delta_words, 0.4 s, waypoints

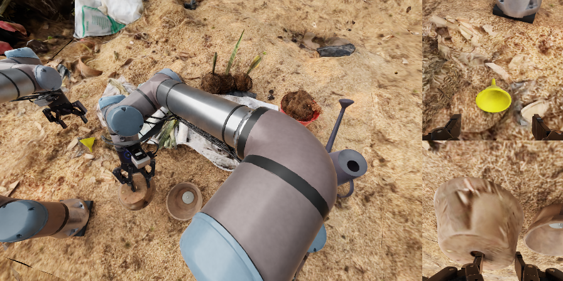R -261 625 77, 11 69 -72, 95 15 28, 45. L -640 691 364, 14 87 -48, -96 0 -29, 88. Camera 788, -1 93 38, 100 1 0

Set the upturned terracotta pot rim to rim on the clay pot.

R right 2 up 11 away 1 cw 1 tipleft 1 close 9 L right 0 tipaway 0 close 1
